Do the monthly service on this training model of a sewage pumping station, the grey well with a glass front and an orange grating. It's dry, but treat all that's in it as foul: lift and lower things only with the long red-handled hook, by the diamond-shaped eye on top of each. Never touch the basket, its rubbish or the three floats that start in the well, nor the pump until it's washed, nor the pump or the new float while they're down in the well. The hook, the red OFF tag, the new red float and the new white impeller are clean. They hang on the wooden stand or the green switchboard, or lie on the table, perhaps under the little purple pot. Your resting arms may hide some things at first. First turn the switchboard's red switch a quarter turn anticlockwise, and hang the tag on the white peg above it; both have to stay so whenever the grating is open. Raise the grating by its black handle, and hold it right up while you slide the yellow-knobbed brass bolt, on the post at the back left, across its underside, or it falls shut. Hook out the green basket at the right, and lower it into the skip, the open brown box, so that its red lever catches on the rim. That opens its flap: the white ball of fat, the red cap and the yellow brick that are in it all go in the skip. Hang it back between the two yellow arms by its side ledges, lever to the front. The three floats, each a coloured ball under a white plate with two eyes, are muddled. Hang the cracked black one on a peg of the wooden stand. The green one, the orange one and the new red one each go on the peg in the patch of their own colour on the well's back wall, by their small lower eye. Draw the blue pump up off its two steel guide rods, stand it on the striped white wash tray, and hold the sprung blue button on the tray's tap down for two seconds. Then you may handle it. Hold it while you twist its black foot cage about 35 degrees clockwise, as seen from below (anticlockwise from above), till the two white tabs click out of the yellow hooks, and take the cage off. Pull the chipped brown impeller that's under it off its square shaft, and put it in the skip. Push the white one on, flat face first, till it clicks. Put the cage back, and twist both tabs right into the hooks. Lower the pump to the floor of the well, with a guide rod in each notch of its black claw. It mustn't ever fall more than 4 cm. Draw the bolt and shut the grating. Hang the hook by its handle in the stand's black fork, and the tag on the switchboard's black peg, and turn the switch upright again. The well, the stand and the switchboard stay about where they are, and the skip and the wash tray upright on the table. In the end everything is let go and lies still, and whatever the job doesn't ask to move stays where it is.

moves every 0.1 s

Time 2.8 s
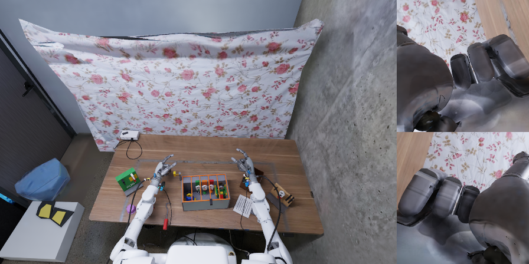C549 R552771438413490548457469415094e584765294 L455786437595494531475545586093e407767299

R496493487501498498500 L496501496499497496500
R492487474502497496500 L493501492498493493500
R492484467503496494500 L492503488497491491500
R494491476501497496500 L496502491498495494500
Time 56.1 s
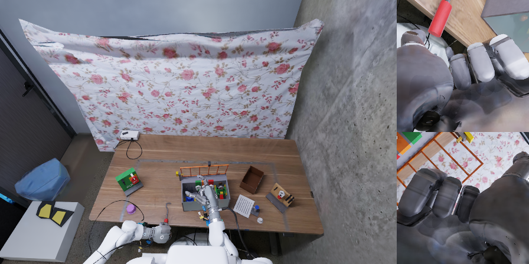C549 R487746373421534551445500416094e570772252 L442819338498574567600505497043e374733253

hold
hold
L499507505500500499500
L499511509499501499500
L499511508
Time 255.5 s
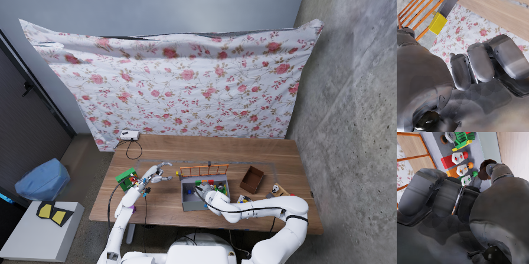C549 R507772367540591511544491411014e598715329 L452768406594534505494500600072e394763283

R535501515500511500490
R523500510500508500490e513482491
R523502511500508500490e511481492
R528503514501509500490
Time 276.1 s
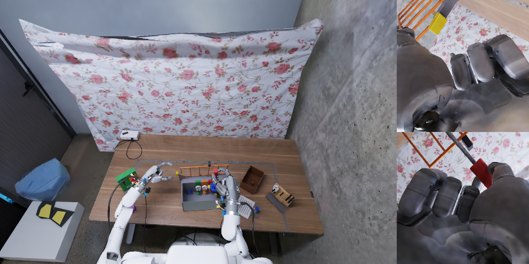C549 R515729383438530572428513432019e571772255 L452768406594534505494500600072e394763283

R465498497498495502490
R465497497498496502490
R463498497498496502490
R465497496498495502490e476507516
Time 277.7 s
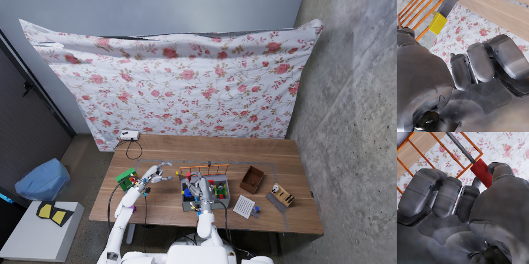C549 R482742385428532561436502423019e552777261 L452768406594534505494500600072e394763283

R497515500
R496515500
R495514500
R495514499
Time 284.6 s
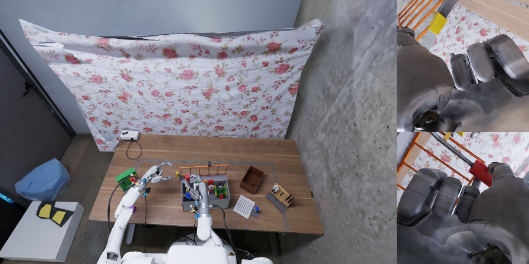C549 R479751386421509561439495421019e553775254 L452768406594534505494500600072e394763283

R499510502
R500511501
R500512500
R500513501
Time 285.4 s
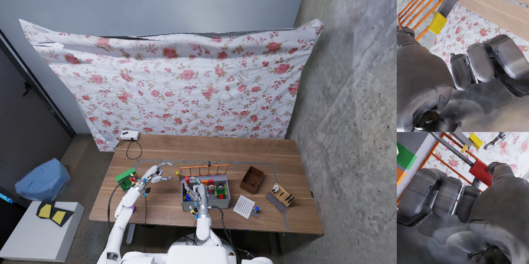C549 R478762389422516561438496422019e553776255 L452768406594534505494500600072e394763283

R491518505496499494490
R493515503497499495490
R496512501498500497490
R497512500
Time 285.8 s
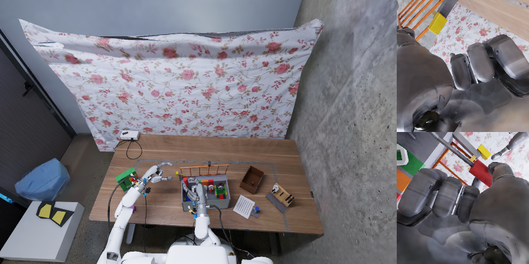C549 R476767390423523560438496422019e552776257 L452768406594534505494500600072e394763283

R498511500
R498507500
R499506500
R500507500
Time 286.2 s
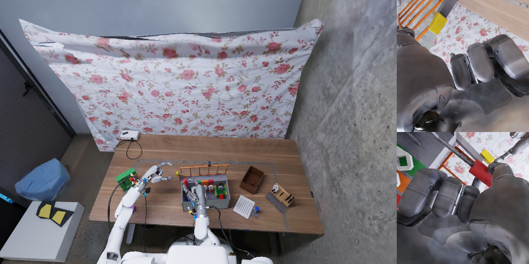C549 R476770390423523560438496422019e552776257 L452768406594534505494500600072e394763283

R500509500
R500510500
R501507500
R501504500
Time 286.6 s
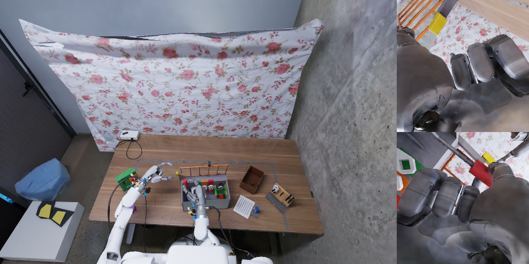C549 R475772390423523560438496422019e552776257 L452768406594534505494500600073e394763283

R501503500
R500503500
R501503500
R501503500
R500502500
hold
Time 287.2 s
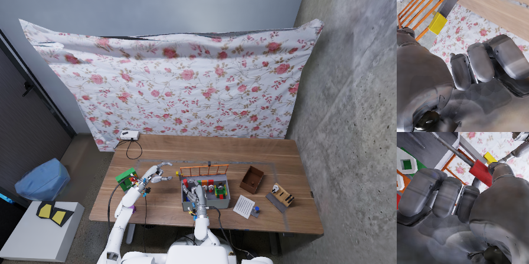C549 R476772390423523560438496422019e552776257 L452768406594534505494500600073e394763283

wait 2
R501502493
R503504487
R503501479
R502498474
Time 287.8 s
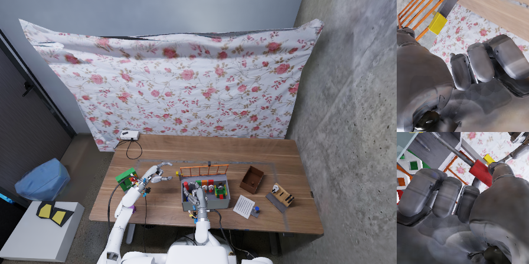C549 R477772385423523560438496422019e554775254 L452768406594534505494500600073e394763283

R501477482
R501460491
R520453499503501502490
R538461502504502503490
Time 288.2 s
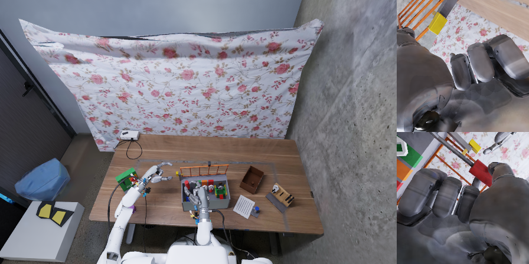C549 R481759382423521560438497422019e556774250 L452768406594534505494500600073e394763283

R545478504504503501490
R541485503504504500490
R538491503504504500490
R528494502502503501490
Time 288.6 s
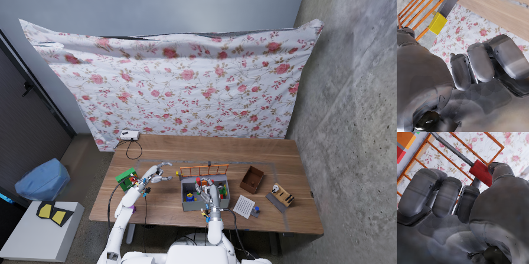C549 R496753383426517565434500424019e563772246 L452768406594534505494500600073e394763283

R529496501502503500490
R533495500503503501490
R540495501504504500490
R530497501502503500490
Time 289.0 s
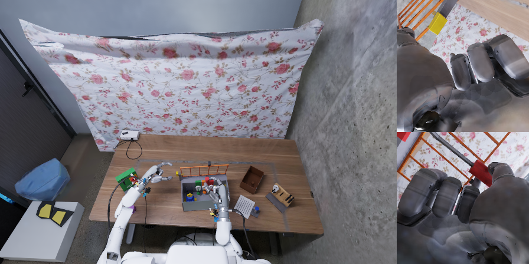C549 R508751383428514568432502427019e568769242 L452768406594534505494500600073e394763283

R529499501502504500490
R533499500503504500490
R540501500503505500490
R530502500501504499490
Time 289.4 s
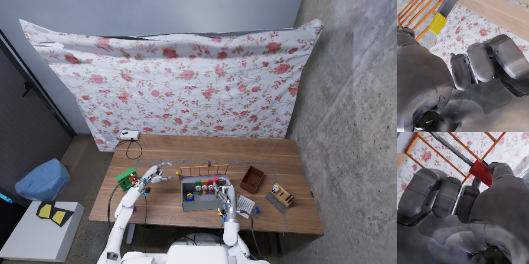C549 R520750383431511572428505431019e572766239 L452768406594534505494500600073e394763283

R529504499501504499490
R533504498502504500490
R539506498503505500490
R529506499502504500490
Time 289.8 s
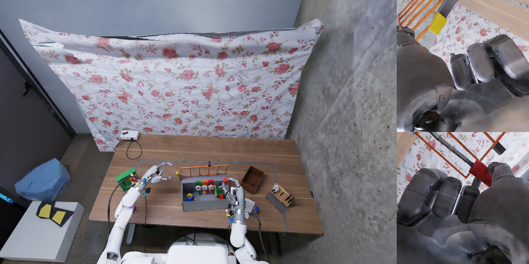C549 R532751382435508576424507435019e574764236 L452768406594534505494500600073e394763283

R529507498501504500490
R533508497501505500490
R538511497501506499490
R527509498501505499490
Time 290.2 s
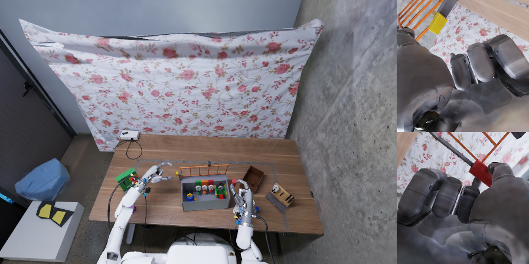C549 R544753381440506580421508440019e576761233 L452768406594534505494500600073e394763283

R528510497501505500490
R532511496501506500490e505495496
R538515496501507500490e505495496
R526511497501504500490
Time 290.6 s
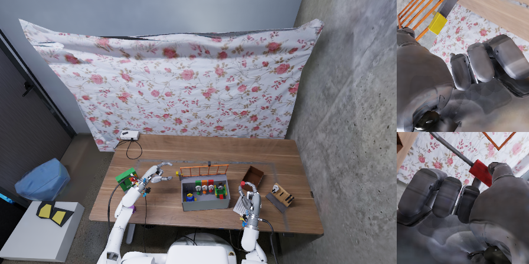C549 R556757379446504584416509446019e577760232 L452768406594534505494500600073e394763283

R526512496500505500490
R530513495500506500490
R536517494500508500490
R526513496500506500490
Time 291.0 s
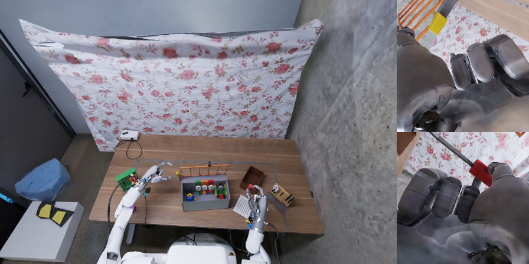C549 R567762377453504588412509453019e577760231 L452768406594534505494500600073e394763283

R525514496500506500490
R530515494500507501490
R535519494500508501490
R525513496500506501490e489504498
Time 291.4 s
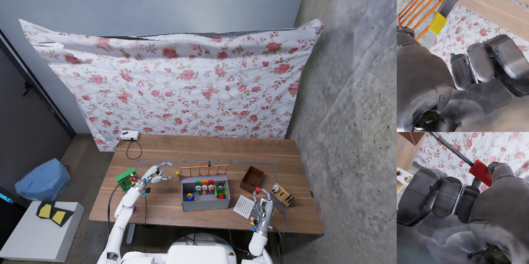C549 R578768375461503592408508461019e575760230 L452768406594534505494500600073e394763283

R525513496499506501490e486505498
R529514494500508501490
R534518493499509501490
R524513496499506500490
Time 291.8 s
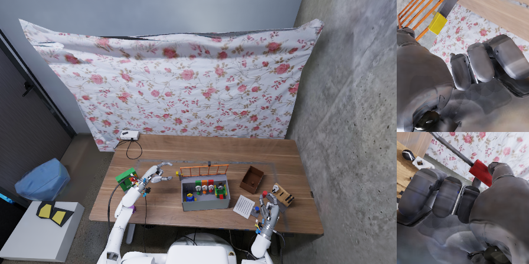C549 R588774372470504595405506470019e571762230 L452768406594534505494500600073e394763283

R525511496499507501490e486506501
R530513494499509502490e481508502
R534517493499511502490
R524512495499508501490
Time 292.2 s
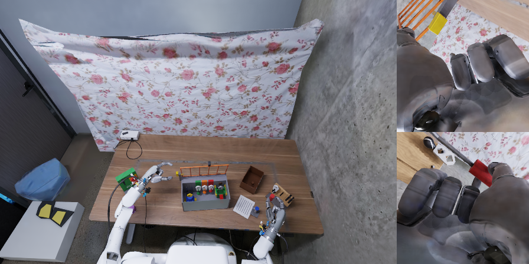C549 R598779370480504598402504480019e566764231 L452768406594534505494500600073e394763283

R524510496499508502490
R530512494498511503490e482507504
R536515493498513503490e478509506
R524509495499508502490
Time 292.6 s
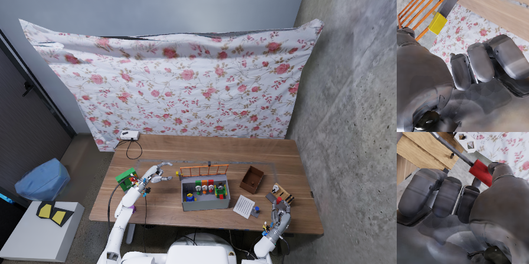C549 R609784368493506600400500493019e561766233 L452768406594534505494500600073e394763283

R521506498498507502490
R522505499498508503490
R522504500499508503490e485507508
R518502500499506502490e484507508
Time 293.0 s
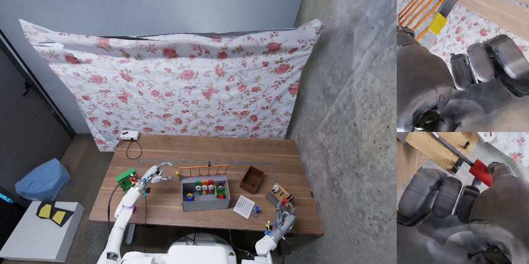C549 R618787367503509600400496504019e557768235 L452768406594534505494500600073e394763283

R513502500499504501490
R510501502
R507501505
R507502505
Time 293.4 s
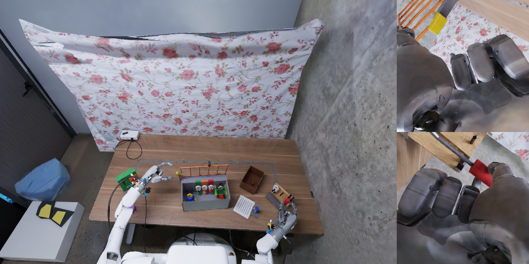C549 R621788368506510599400496506019e556769238 L452768406594534505494500600073e394763283

R507501505e496504508
R507501505e495504508
R507501504
R505501503
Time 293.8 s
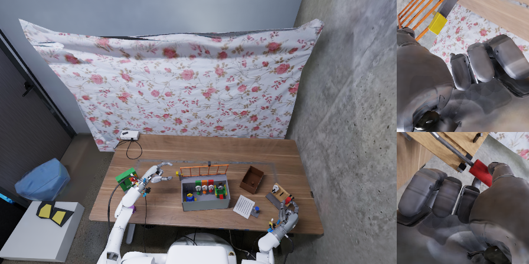C549 R624789369506510599400496506019e555771240 L452768406594534505494500600073e394763283

R502500502
hold
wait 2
R504499503
R508498507501501500490
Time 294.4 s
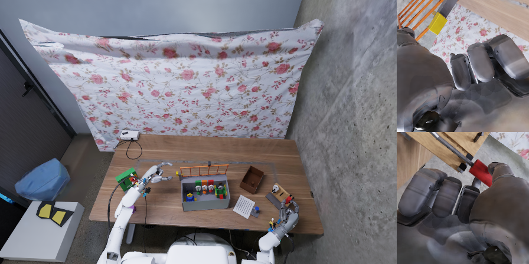C549 R625789370506510599400496506019e556771241 L452768406594534505494500600073e394763283

R511499509
R511499509
R508500505
R506500505
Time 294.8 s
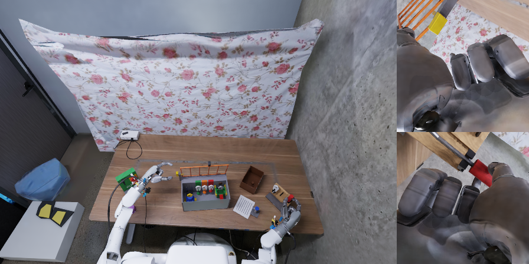C549 R628788373507509599400496507019e558772245 L452768406594534505494500600073e394763283

R506501505
R506500506
R505500504
R503503502
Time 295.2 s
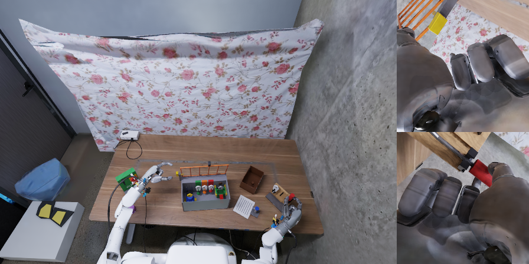C549 R630788375507509599400496507019e559773246 L452768406594534505494500600073e394763283

R502506501
R501507500
R500504500
hold
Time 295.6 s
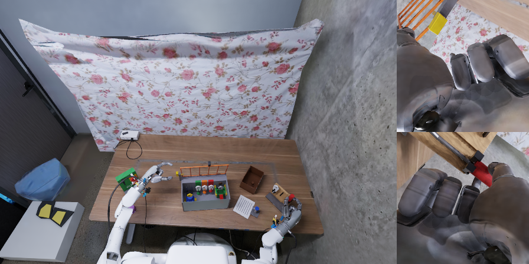C549 R631791375507509599400495507019e559773247 L452768406594534505494500600073e394763283

hold
hold
R500500501500500500540 L500500500500500500471
R500500501500500500540 L500500500500500500471
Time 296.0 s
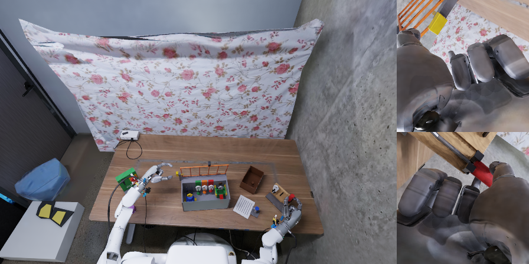C549 R631790375507509599400495507036e559773247 L452768406594534505494500600051e394763283

R500500500500500500540 L500500500500500500487
R500501500499500500540
R500501500499500500533
R499500500500500500516
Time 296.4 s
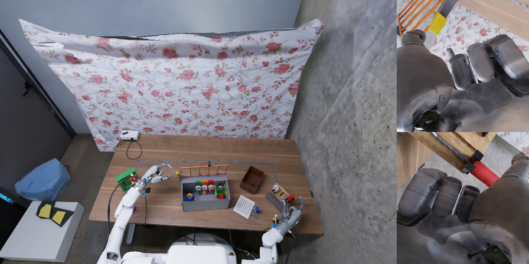C549 R631790375507509599400496507088e559773247 L452768406594534505494500600044e394763283

hold
hold
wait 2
R500499484
R499498470
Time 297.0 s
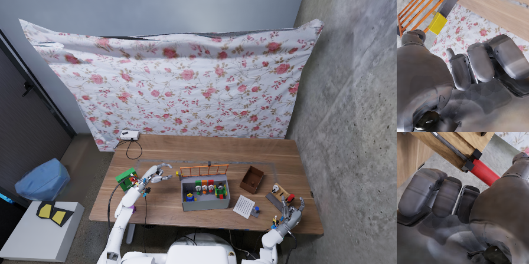C549 R630790372507509599400496507090e559772245 L452768406594534505494500600044e394763283

R501499474
R495498480498493499500
R487493481498486498500
R481492481498483497500
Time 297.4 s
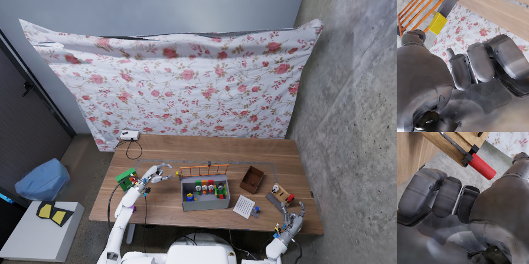C549 R627789365497510599400496497090e560768236 L452768406594534505494500600044e394763283

R475492485498482496500
R469491491498482497500
R467491492498484498500
R473493495499488498500
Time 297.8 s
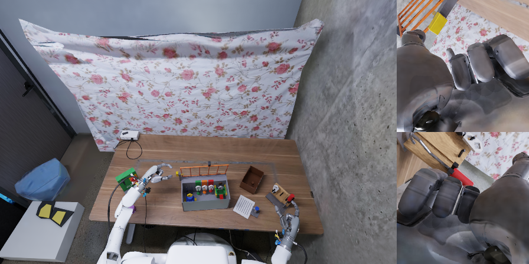C549 R614785361472514595404500472090e566761226 L452768406594534505494500600044e394763283

R472493496500489499500
R467492498500488499500
R463491498500487499500
R477495498500492500500
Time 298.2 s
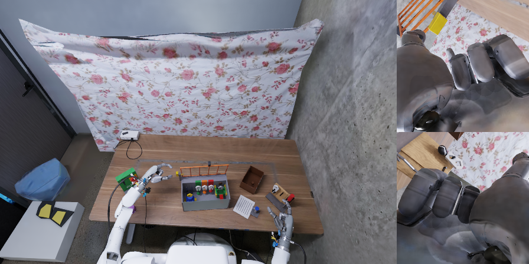C549 R602783361458514590409501458090e568757223 L452768406594534505494500600044e394763283

R477495499500492500500
R470493500500490500500
R462490500500489500500
R475493500500493500500
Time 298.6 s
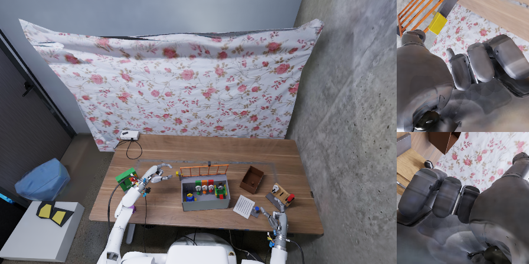C549 R591780361448515584415501447090e570755221 L452768406594534505494500600044e394763283

R475494500500493500500
R469493501500491501500
R462491501501489501500
R475493501501493500500
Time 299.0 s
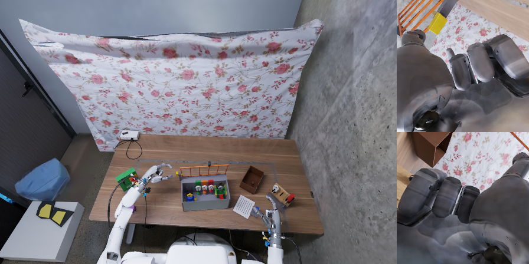C549 R580778361439514578421501439090e571754221 L452768406594534505494500600044e394763283

R475493501500493500500
R468492502500492501500
R462490502500490501500
R475494501500493501500
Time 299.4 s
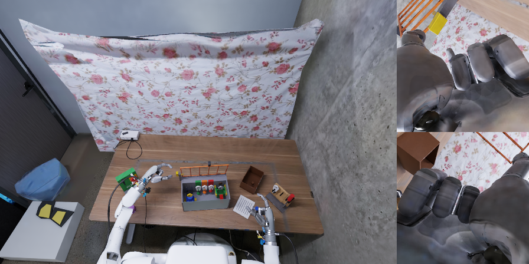C549 R568775362431514571429500430090e573754221 L452768406594534505494500600044e394763283

R475493502500494501500
R469492503500492501500
R461488503501490501500
R475491503501494501500
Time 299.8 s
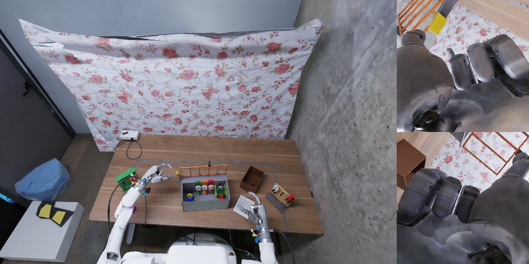C549 R557772364424513564436499423090e574754221 L452768406594534505494500600044e394763283

R475491503500494501500
R469490504500492502500
R462486505501490502500
R475490504501494501500
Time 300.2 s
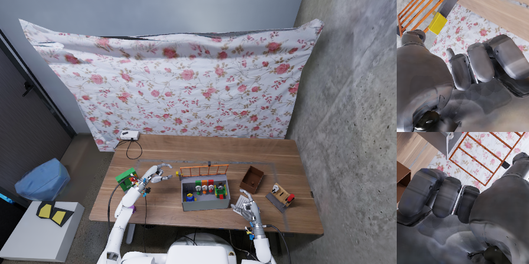C549 R545769365418512556444498417090e576755223 L452768406594534505494500600044e394763283

R476490504500494502500
R470489505500492502500
R463485506500490502500
R476488505500493502500
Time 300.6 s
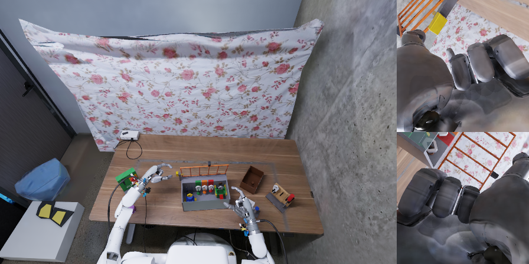C549 R535766367412510547452496412090e577756227 L452768406594534505494500600044e394763283

R476488505500493502500
R470487506500492502500
R463483507500490503500
R476487505500493503500
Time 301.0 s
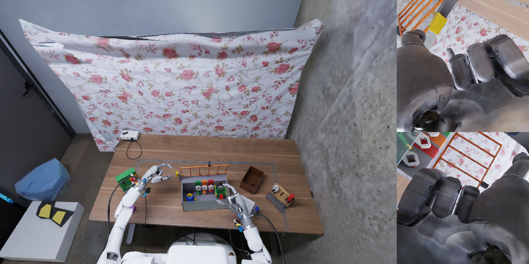C549 R525763369408508539461493408090e579759231 L452768406594534505494500600044e394763283

R477486506500493503500
R472484507499491503500
R465480509499489503500
R477485506500493502500
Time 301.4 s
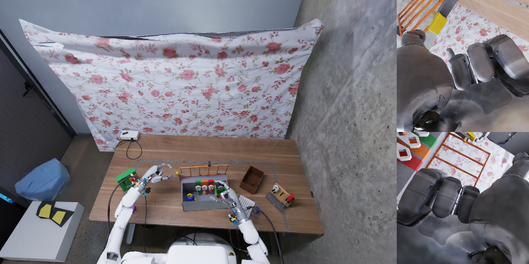C549 R514758372404505527472490404090e580762239 L452768406594534505494500600044e394763283

R480482510500493503500 L506503500
R477480515499491504500 L512505500
R478478515500491503500 L513505500
R488481519501495501500 L515505500
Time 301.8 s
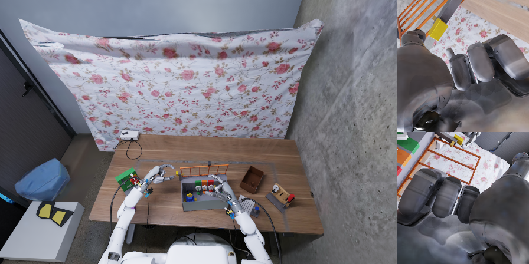C549 R507752377402501518482487403090e581765247 L455769406594534506494501600044e395764283

R495484523 L515505500
R498487519 L513504499
R498490516 L510503500
R498493515 L510503501
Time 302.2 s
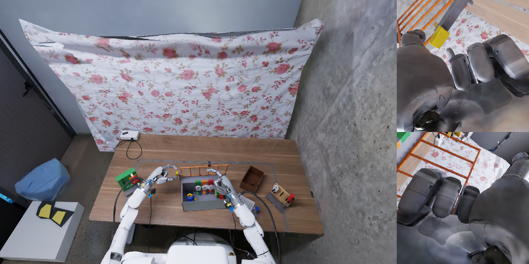C549 R506748385401502517483487402090e581768256 L460771406594534506494500600044e397765283

R498493514 L510502500
R498495509 L506501500
R499496507 L503500500
R499497507
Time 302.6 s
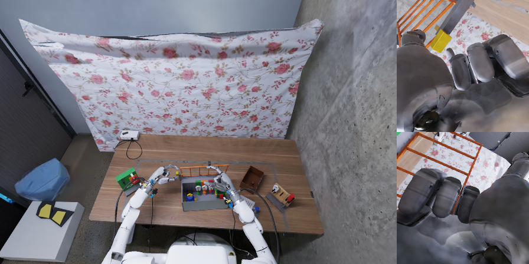C549 R506747388401502517483488402090e581769260 L462772406594534505494500600044e398766284

R499496508
R498496508
R499496508
R499496507
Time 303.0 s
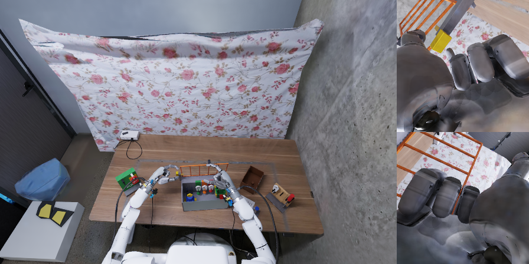C549 R505746391401502517483488402090e581769262 L462772406594534505494500600044e398766284

R499497504
R499497501
R499498500
R500498500
R500498500
R500498500
R500498500
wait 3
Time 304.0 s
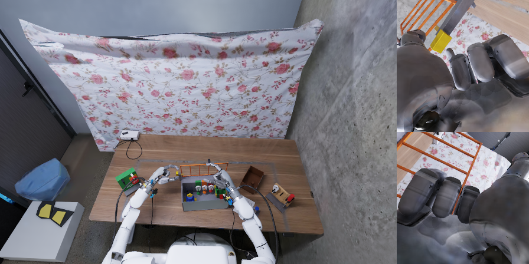C549 R505746392401501516484487402090e581770263 L462772406594534505494500600044e398766284

L500500500500500500467
L500500500500500500467
L500500500500500500487
hold
